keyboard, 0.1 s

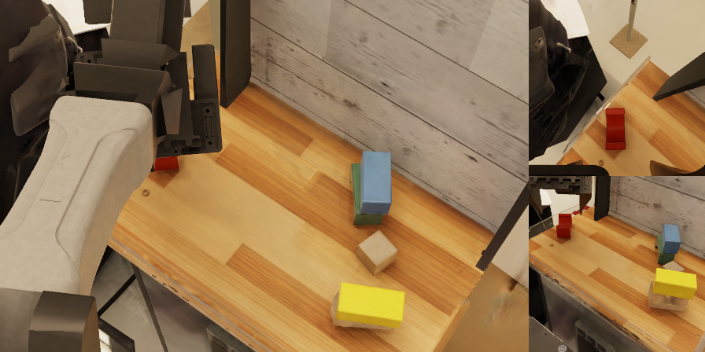R -106 739 414, -5 83 55, 100 0 9, 74. Camera 819, 0 89 46, 100 0 0

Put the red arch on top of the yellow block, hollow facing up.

> f1 x1
